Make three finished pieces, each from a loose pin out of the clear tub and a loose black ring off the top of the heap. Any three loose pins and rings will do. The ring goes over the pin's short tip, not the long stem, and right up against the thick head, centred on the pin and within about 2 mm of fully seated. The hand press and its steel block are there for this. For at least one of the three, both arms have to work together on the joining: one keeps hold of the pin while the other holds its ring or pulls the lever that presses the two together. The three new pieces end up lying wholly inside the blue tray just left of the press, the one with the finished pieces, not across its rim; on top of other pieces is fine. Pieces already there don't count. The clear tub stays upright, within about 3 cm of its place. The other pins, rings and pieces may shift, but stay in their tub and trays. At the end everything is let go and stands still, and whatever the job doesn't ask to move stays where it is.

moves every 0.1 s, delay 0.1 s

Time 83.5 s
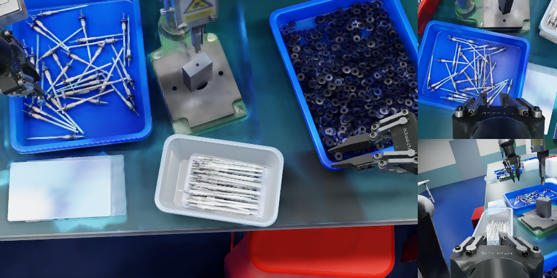C572 R545717318406533488496524597021e629625270 L437725348519598507532500405025e396587285

L498501499
L498501499
L498501499
hold
hold
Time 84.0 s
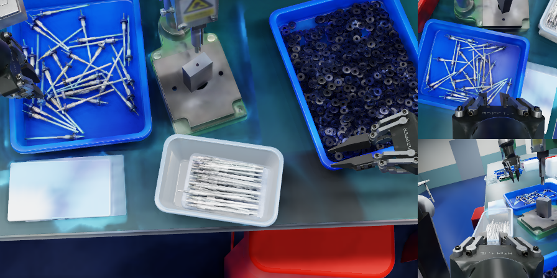C572 R545717318406533488496524597021e629625270 L437726348519598507532500405025e396587285

hold
hold
hold
hold
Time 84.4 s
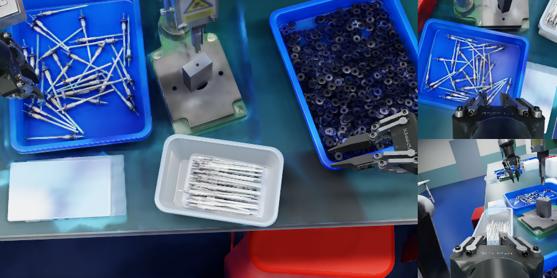C572 R545717318406533488496524597021e629625270 L437726348519598507532500405025e396587285

hold
hold
hold
hold
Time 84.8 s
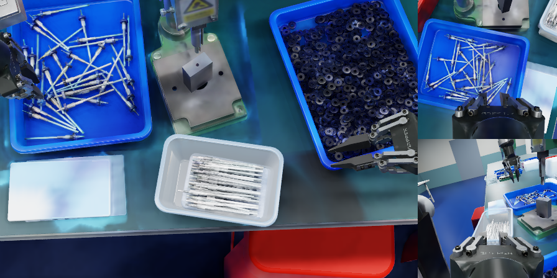C572 R545717318406533488496524597021e629625270 L437726348519598507532500405025e396587285

hold
hold
hold
hold
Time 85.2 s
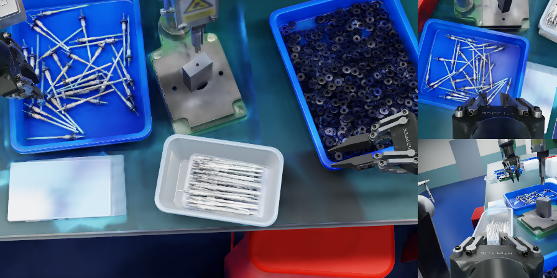C572 R545717318406533488496524597021e629625270 L437726348519598507532500405025e396587285

done
